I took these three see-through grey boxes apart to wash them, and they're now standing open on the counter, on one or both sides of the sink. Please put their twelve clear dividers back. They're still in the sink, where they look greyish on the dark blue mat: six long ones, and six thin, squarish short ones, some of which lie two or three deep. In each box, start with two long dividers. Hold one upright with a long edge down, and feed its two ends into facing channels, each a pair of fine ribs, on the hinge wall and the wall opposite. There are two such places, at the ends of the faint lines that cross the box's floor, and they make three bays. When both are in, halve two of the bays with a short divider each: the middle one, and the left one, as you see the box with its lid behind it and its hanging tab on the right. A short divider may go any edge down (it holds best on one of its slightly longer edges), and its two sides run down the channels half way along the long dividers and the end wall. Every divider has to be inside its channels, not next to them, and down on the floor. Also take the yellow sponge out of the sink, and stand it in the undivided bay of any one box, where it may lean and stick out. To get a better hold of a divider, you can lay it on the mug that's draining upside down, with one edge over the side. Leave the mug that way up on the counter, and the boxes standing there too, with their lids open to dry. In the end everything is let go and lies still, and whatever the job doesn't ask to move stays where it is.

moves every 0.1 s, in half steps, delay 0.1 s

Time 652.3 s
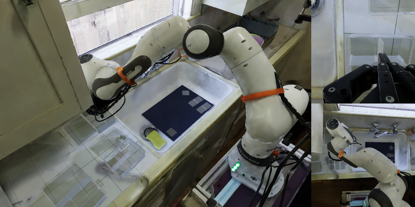C546 R431698416501600500431500427001e539585401

hold
hold
R498502502
R500504502
R500504502
hold
hold
hold
hold
R500502498
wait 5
R502504500
R502504500
R502504500
hold
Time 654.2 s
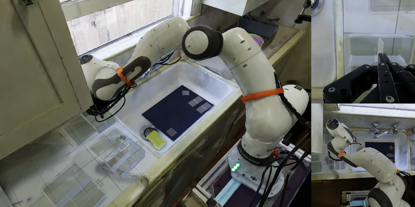C546 R431699416501600500431500427001e539585401

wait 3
R502506500
R502512498
R502520498
R502524498
R502524498
